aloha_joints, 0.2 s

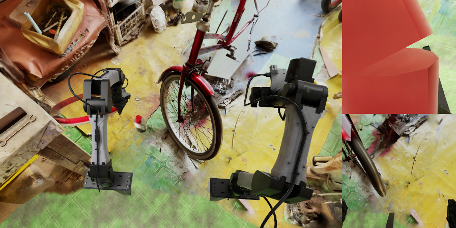R joints -13 77 100 -84 -6 -13, 278 -323 798, 49 1 -87, 3 -100 1, 94. L joints 3 145 107 -72 -8 21, 378 324 422, -35 11 -93, -34 -94 2, 32. Camera -126 -2 1424, 45 2 -89, 6 -100 1
[0.051, 2.532, 1.860, -1.253, -0.131, 0.371, 0.35, -0.225, 1.347, 1.743, -1.465, -0.106, -0.230, 1.00]

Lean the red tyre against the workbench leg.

[-0.019, 2.646, 1.852, -1.427, -0.276, 0.193, 0.00, -0.225, 1.347, 1.743, -1.465, -0.106, -0.230, 1.00]
